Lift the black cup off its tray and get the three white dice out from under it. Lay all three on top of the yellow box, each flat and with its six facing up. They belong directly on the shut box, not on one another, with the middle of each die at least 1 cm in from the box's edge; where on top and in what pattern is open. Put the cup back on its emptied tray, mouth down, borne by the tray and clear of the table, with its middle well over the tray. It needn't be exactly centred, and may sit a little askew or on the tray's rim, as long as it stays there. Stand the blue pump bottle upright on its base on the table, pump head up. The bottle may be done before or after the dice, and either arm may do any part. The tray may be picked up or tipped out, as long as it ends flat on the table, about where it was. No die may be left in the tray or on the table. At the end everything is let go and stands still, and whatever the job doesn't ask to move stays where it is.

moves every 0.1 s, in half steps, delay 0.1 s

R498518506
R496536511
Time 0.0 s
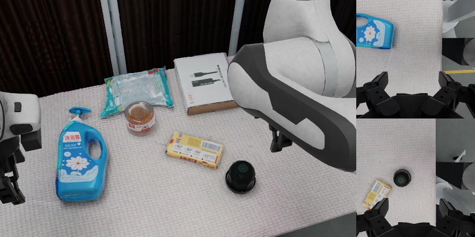C551 R547664376502600497523497403085e572577263 L426663348502600497525497403085e452577235

R491576522502498501500
R489612530
R485640535499496502500
R483650537
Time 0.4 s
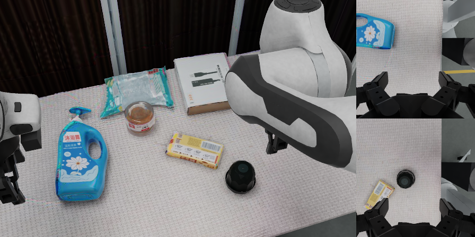C551 R546675380501600500523500403085e571575270 L426663348502600497525497403085e452577235

R480652538498494501500
R478650539499494502500
R480636532
R484620524
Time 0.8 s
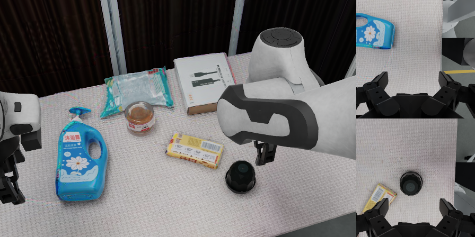C551 R544695386500600501524501403085e568571286 L426663348502600497525497403085e452577235

R489592515
R491566508
R493548504
R493538502
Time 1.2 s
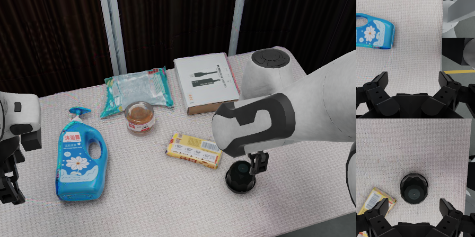C551 R544707387500600500524500403085e565569299 L426663348502600497525497403085e452577235

R493526502
R494518500
R494512500
R494510500
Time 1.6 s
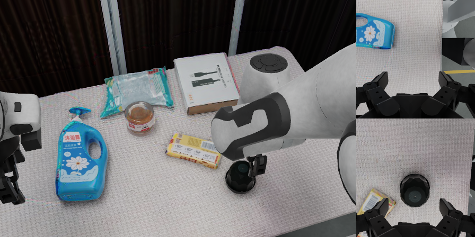C551 R544709388500600500524500403085e564570302 L426663348502600497525497403085e452577235

R494508500
R494508500
R494508498
R494508498
R494508498
R494508498
R494508498
R496508499
R498508499
R498506499
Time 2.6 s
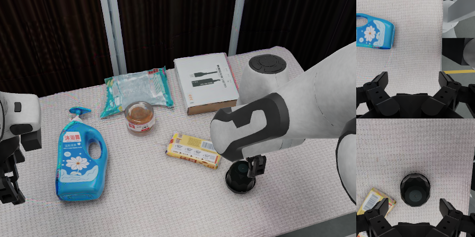C551 R543709388500600500525500403085e564570303 L426663348502600497525497403085e452577235

hold
hold
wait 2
R501512498
R501522496
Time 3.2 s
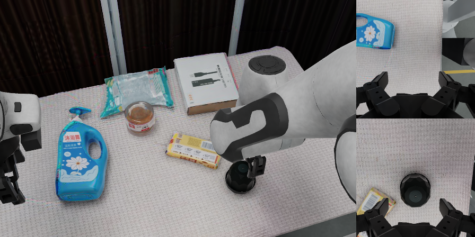C551 R543710388500600500526500403085e564570304 L426663348502600497525497403085e452577235

R500534494
R500540494
R502542494
R501542496
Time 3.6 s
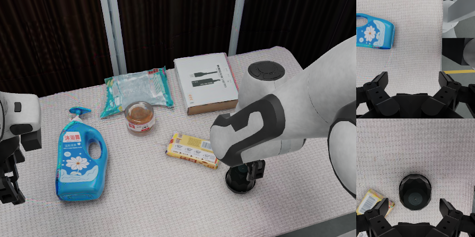C551 R543715387500600500526500403085e563570308 L426663348502600497525497403085e452577235

R501542498
R501538498
R501530498
R501526498
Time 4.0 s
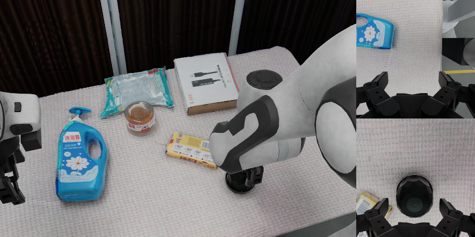C551 R543720387500600500526500403085e561571314 L426663348502600497525497403085e452577235

R500522500
R500520500
R502518501
R502518501
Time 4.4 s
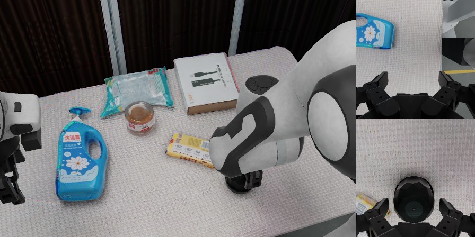C551 R543723387500600500526500403085e560572317 L426663348502600497525497403085e452577235

R501518502
R501512502
R501508502
R501504502
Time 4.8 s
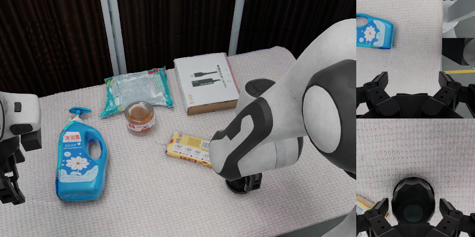C551 R543725387500600500526500403085e560573319 L426663348502600497525497403085e452577235

hold
R501500504
hold
hold
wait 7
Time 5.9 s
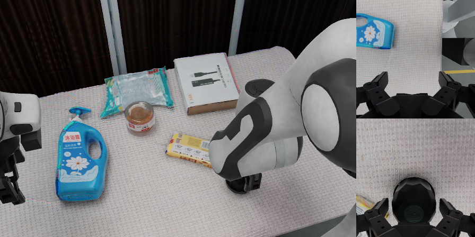C551 R543725387500600500526500403085e560573320 L426663348502600497525497403085e452577235

R502500501500500500460
R502500499500500500460
R502500499500500500460
R502500499500500500460
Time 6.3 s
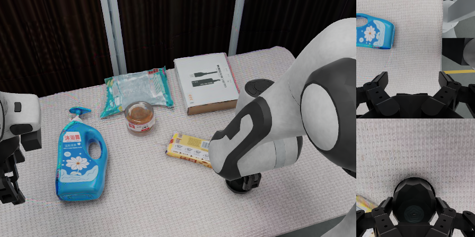C551 R543725387500600500526500403070e560573320 L426663348502600497525497403085e452577235

R502500499500500500460
R502500499500500500460
R502494499500500500460
R502486499
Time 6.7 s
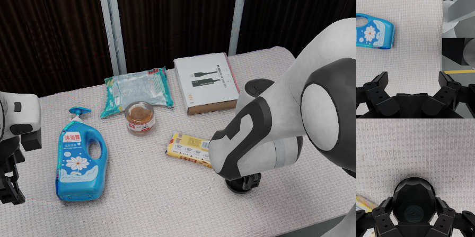C551 R543725387500600500526500403069e560573320 L426663348502600497525497403085e452577235

R502478499
R502472499
R506448500
R512426502
R551428518
R589436536
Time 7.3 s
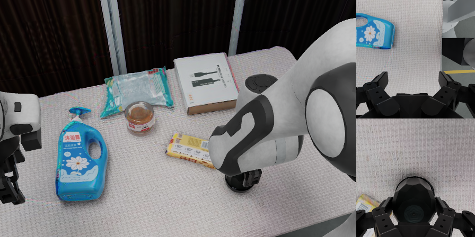C551 R544720389500600501526501403069e561572317 L426663348502600497525497403085e452577235

R623456548
R639474553
R640484555
R635492558494498498490
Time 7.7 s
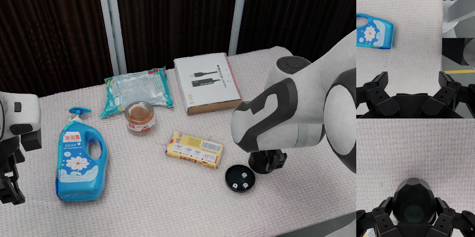C551 R563715397499600503525503403069e565571315 L426663348502600497525497403085e452577235

R631498563494498498490
R629502564494496498490
R626506566494498500490
R624508565493498502490
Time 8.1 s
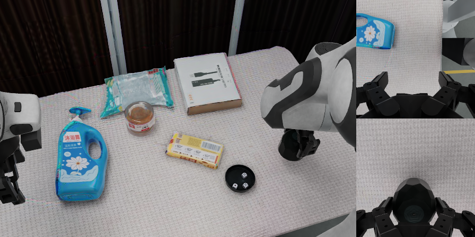C551 R584715407501600503525503403069e569573322 L426663348502600497525497403085e452577235

R589522550493498502490
R554536535493498502490
R518544518493498502490
R500546508495498503490
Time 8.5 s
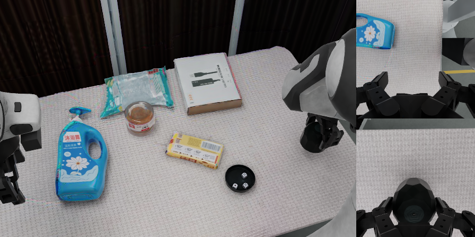C551 R596719412501600501525501403069e571576330 L426663348502600497525497403085e452577235

R494536506
R493528508
R495522509
R495518509
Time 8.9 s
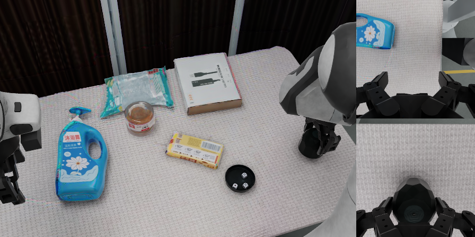C551 R596725412501600499525499403069e571579336 L426663348502600497525497403085e452577235

R497518510
R497518510
R498512508
R498506508
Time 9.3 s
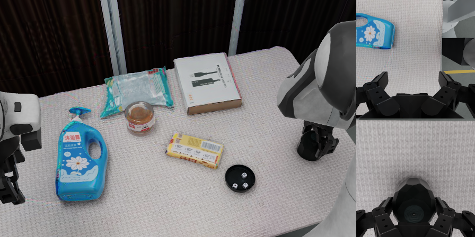C551 R596727412501600499526499403070e571580338 L426663348502600497525497403085e452577235

R498502508
R498502508
R496502507
R496502507
R496502507
R496502507
R496502507
R498502506
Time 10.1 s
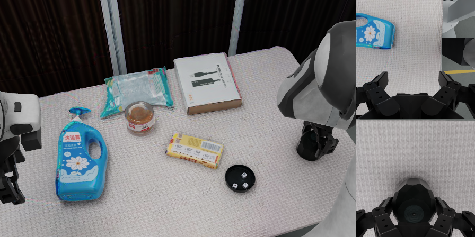C551 R596727413500600500526500403069e571581338 L426663348502600497525497403085e452577235

R499502504
hold
hold
hold
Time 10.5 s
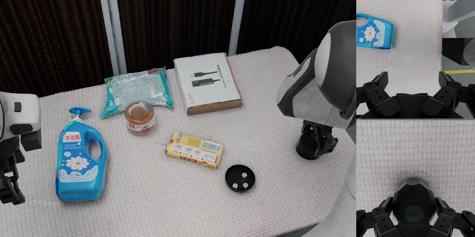C551 R596727413500600500526500403069e571581339 L426663348502600497525497403085e452577235

R500502500500500500516
R500502500500500500516
R500502500500500500516
R500500500500500500509
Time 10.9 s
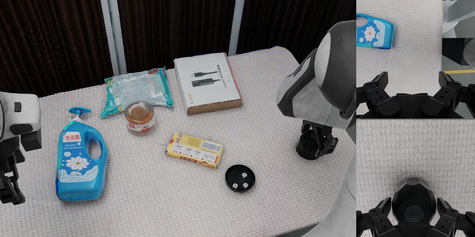C551 R595728413500600500526500403081e571581339 L426663348502600497525497403085e452577235

R500486500
R500474500
R501450498
R499430496
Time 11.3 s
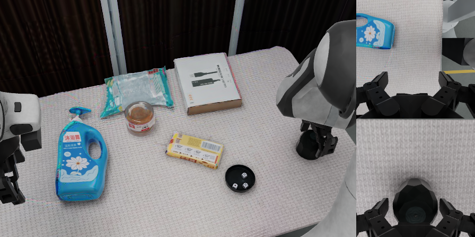C551 R596728415500600501526501403085e571580338 L426663348502600497525497403085e452577235

R479416479496500505500
R459412464495500509500
R422432441491500516500
R388456422491500522500
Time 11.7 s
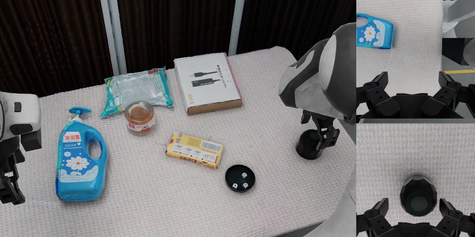C551 R593719415497600500526501403085e570578333 L426663348502600497525497403085e452577235

R363478406490500526500
R355490399489500528500
R356494397489498530500
R359492400489498530500
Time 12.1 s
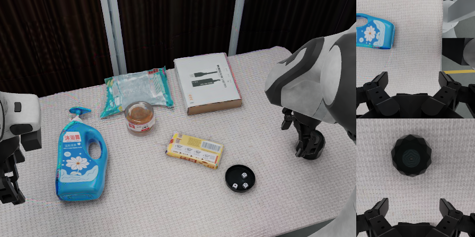C551 R573719405483598496525501403085e568575326 L426663348502600497525497403085e452577235

R362490404491498531500
R364488404491498529500
R387486417492498525500
R409484428494498521500
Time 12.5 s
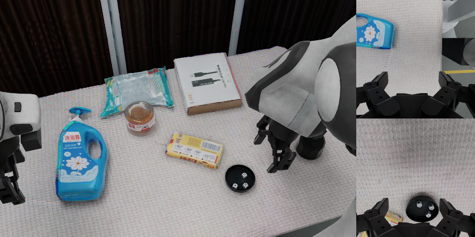C551 R553721394469595492525500403085e565573323 L426663348502600497525497403085e452577235

R445480448496498513500
R472480462498498508500
R486480471498498506500
R489480474
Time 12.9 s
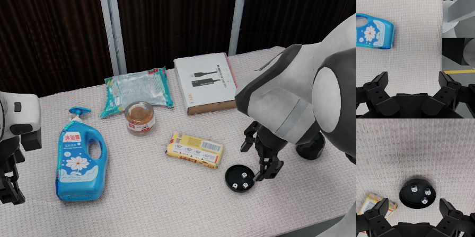C551 R548721391466594491525500403085e564573321 L426663348502600497525497403085e452577235

R489480474
R489482474
R489482474
R489482474
R491482476
R491482476
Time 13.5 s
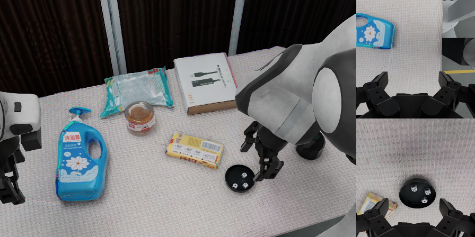C551 R547720391465593491525500403085e564573321 L426663348502600497525497403085e452577235

R492482479
R493484481
R495486484
R495488484
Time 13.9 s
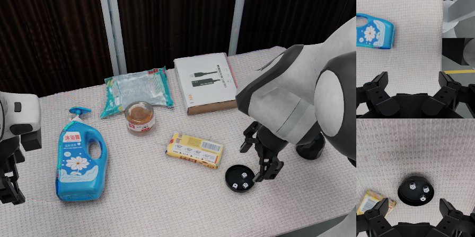C551 R547720390465593491526501403085e564572320 L426663348502600497525497403085e452577235

R495490484
R495490484
R495490484
R495490484
R494488486
R495490488
R497492491
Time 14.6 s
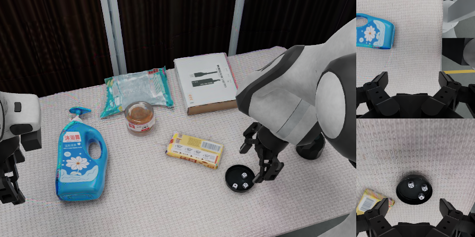C551 R546719389464593491526500403085e564572319 L426663348502600497525497403085e452577235

R498494493
R497496495
R499496496
R499496496
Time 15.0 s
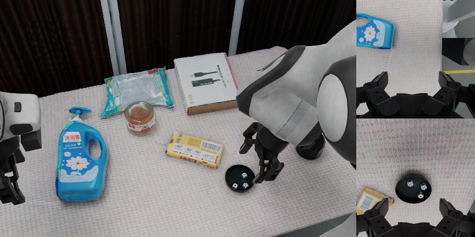C551 R546719388464593491526500403085e564572318 L426663348502600497525497403085e452577235

R499496496
R499496496
R499496496
R499498498
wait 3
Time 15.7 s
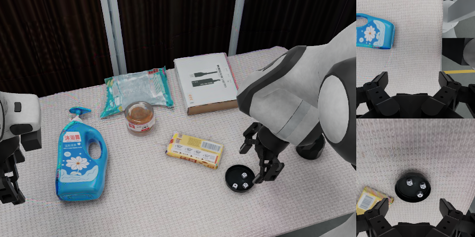C551 R546718388463593491526500403085e564572317 L426663348502600497525497403085e452577235

hold
R500500500495506494460
R498500499491510487460
R498500499485520474460
R497498503479528464460
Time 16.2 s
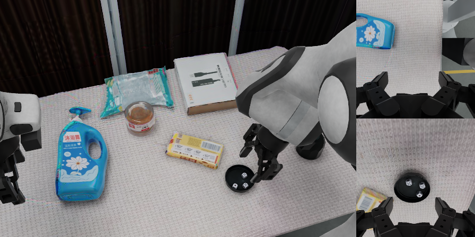C551 R546718387467594488523496403061e564572317 L426663348502600497525497403085e452577235

R494498506475534457467
R490496512475538453477
R490498514473542450486
R489500515473544446500
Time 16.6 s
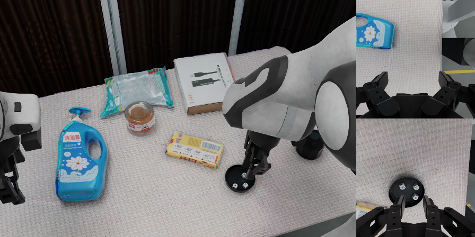C551 R546717386485597480504480402028e563572317 L426663348502600497525497403085e452577235

R490504518473546444500
R492510520473546439500
R491514522473546437500
R490516526474546436500
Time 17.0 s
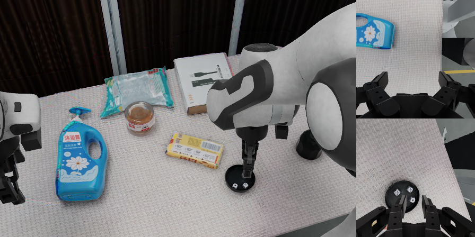C551 R545715385506594468475470408027e560573321 L426663348502600497525497403085e452577235

R489518528477546432500
R489518530479544431500
R489520530482542428500
R489522530485538426500
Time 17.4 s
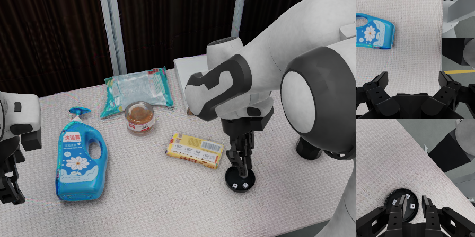C551 R544714385526584453446472420027e555578332 L426663348502600497525497403085e452577235

R491526529487538425500
R494528527487536425500
R499538525491530434500
R504548522494524446500
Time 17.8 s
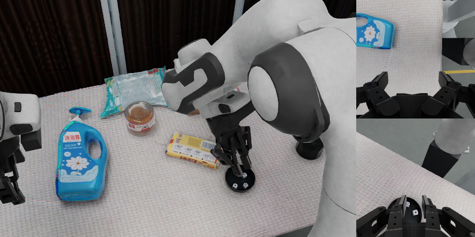C551 R543714384542568441426488434027e548585342 L426663348502600497525497403085e452577235

R509552519497514461500
R512550516499508475500
R510546514501504484500
R509540511502502488500
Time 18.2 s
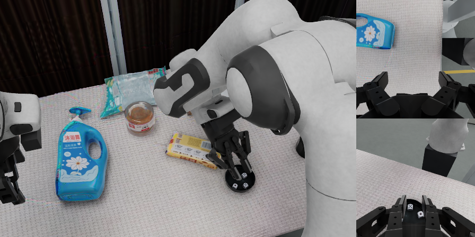C551 R544719384547561436421496439027e544591349 L426663348502600497525497403085e452577235

R507532512503500490500
R504526516504498493500
R503522518504498493500
R501522517504498493500
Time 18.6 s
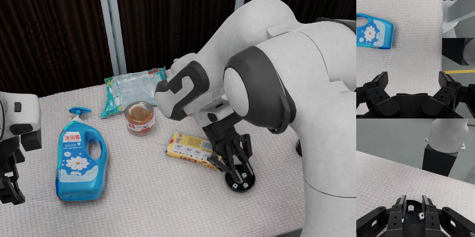C551 R544721383547560435420497439027e543593350 L426663348502600497525497403085e452577235

R501522517504498493500
R501522517504498493500
R501522517504498495500
R501522517504498495500
R499520516504498495500
R500520515
R498518514
